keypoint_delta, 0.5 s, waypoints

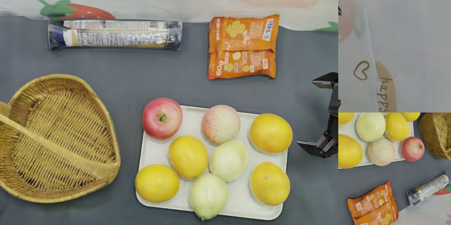R 248 772 121, -60 77 22, 28 -5 96, 107. L -329 638 278, 26 30 92, 96 2 -28, 107. Camera 912, 0 99 16, 100 0 0

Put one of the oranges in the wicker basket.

R495504480513497470486512476
